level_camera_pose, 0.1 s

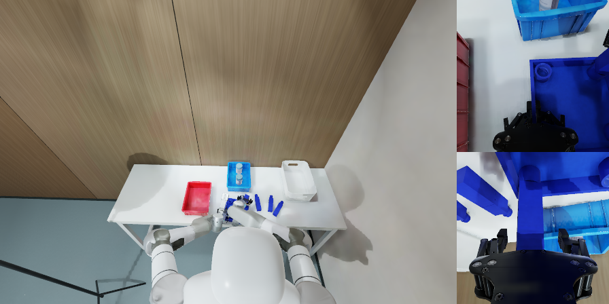R 102 1161 677, 25 70 67, -94 0 35, 62. L -34 1247 646, 15 71 69, 98 0 -21, 6. Camera 1269, -1 72 69, 100 1 0
R526790419525570567406500535062 L491812412515571569598500479006

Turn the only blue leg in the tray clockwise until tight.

R526790420501570571400500501066 L491812412515571569598500479000
